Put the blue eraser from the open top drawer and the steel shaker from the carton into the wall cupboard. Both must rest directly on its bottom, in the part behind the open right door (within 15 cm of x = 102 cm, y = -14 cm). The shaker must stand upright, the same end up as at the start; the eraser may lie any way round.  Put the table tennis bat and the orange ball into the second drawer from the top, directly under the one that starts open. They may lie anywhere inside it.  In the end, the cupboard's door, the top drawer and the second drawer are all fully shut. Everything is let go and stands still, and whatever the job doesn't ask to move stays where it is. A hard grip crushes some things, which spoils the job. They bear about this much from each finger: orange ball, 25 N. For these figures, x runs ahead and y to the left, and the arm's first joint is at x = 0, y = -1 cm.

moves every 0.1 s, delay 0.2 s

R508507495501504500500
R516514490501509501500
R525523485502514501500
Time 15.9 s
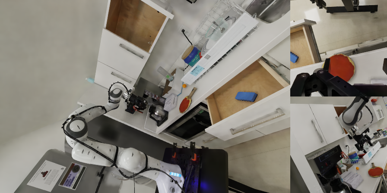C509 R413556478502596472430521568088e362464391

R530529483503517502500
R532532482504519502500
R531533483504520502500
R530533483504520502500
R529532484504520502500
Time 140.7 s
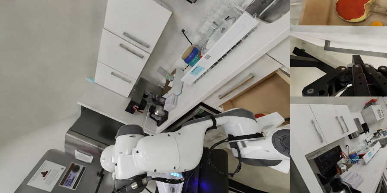C509 R482679357486579559588538471001e421532329

R514535525
R514523522
R512514519
R510507515
R508504513
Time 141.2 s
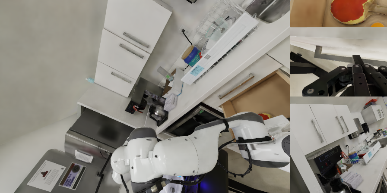C509 R485690364487578561588537471001e423542330

R508504515500502499500
R508505519500503498500
R511505527500503497500
R514506534500504496500
R519505546501504494500
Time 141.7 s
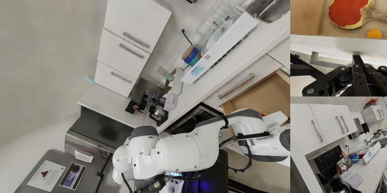C509 R488690367488579561589535472000e425543332

R522504555501505493500
R524503560501505493500
R524503562501505493500
R523502560501505494500
R522502558501505494500
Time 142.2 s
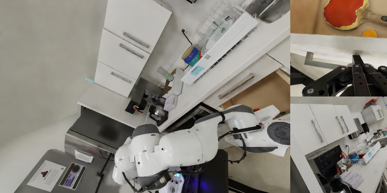C509 R496691380496579561591528470000e427546335

R521502556501505494500
R520502554501506493500
R520502553501506493500
R520502553501505494500
R519502553500505494500
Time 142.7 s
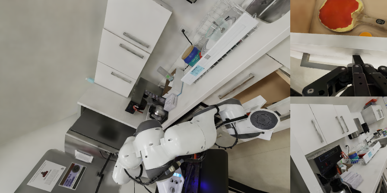C509 R505691397505579561592520467000e431549340

R520503554500505494500
R520503555501505494500
R521503556501504494500
R521504556501504494500
R521504556501504494500
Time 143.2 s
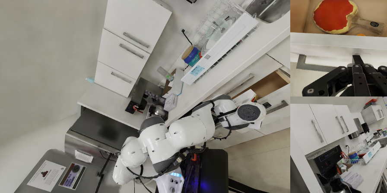C509 R513691412514578561592511463000e434554347

R521505555501505494500
R520505552501505494500
R514505541501504496500
R511505536501503497500
R509505531500503497500
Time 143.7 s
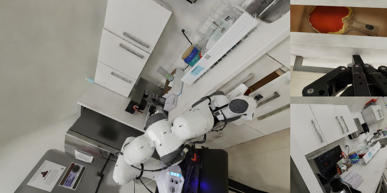C509 R522691427523576561592504461000e436560355

R505506524500503498500
R504506521
R503506519
R502506518
R502505518e505501521
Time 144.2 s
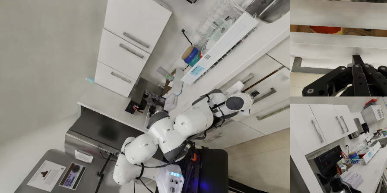C509 R525691433526575561591502459000e438563359

R501505519e505501522
R501505520
R500505520
R500505519
R500505518
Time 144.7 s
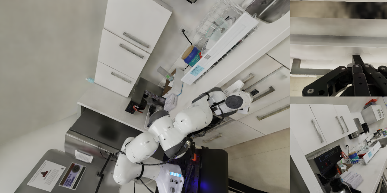C509 R527691436527575561590503457000e438563363

R499506518
R498506515
R497506513
R496505514
R496505514
